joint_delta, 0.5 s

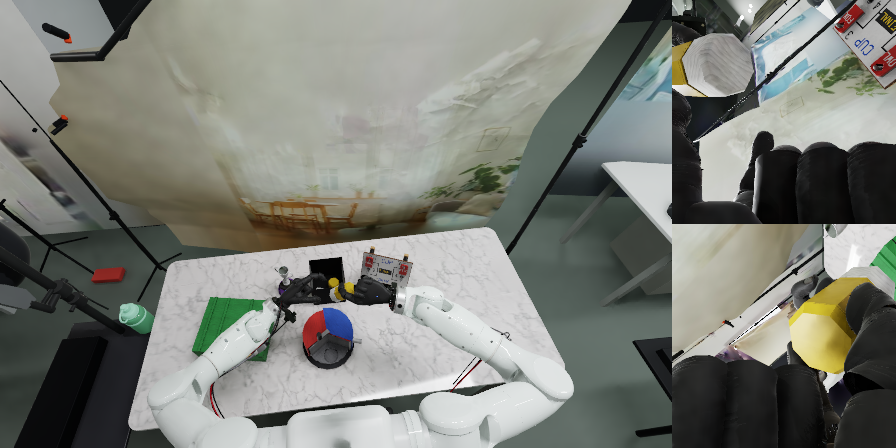R joints -51 -19 39 -121 -72 -13 -26, 420 -70 374, 38 58 -72, -21 -70 -68, 42, tips -3 -109 204, -2 -166 202, -9 -122 125, 3 -126 100, 12 -120 79. L joints 43 -42 -13 -87 -22 -41 14, 450 21 314, -32 -93 19, 94 -33 2, 63, tips -41 102 221, -32 175 205, -22 124 120, -8 125 110, 5 126 101. Camera -46 -7 1296, 62 -4 -78, -10 -99 -3

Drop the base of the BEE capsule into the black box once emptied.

R497505508509511515481487 L509490498500501496517502t500500500i500500500
